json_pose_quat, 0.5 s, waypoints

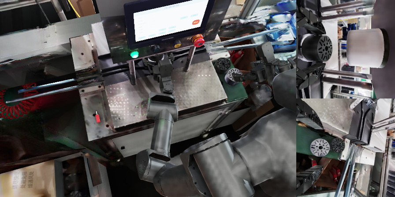R 350 -220 459, 60 9 -79, 13 -99 -1, 105. L 590 114 489, 97 -20 -14, -20 -98 0, 88. Camera 28 394 1423, 35 -15 -93, -40 -92 0
{"right": {"position": [0.350, -0.220, 0.459], "rotation": [0.027, -0.945, -0.061, -0.321], "gripper": 0.105}, "left": {"position": [0.590, 0.114, 0.489], "rotation": [0.067, 0.750, -0.078, 0.653], "gripper": 0.088}}

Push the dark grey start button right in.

{"right": {"rotation": [0.027, -0.945, -0.061, -0.320]}, "left": {"position": [0.575, 0.118, 0.491], "rotation": [0.067, 0.750, -0.077, 0.653], "gripper": 0.105}}
